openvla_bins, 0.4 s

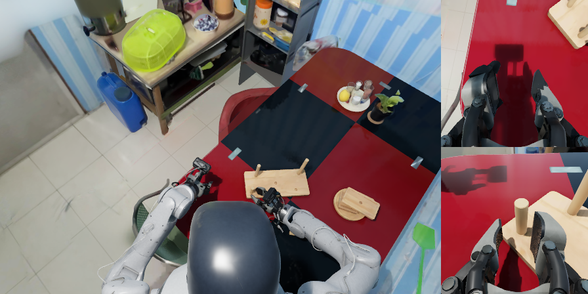R 158 213 1311, -77 -46 44, 63 -67 41, 35. L -61 143 1204, 40 -21 89, 83 49 -26, 36. Camera 1300, 1 -48 -88

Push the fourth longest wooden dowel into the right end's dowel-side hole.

137 172 94 88 158 71 76 128 128 128 128 128 128 76
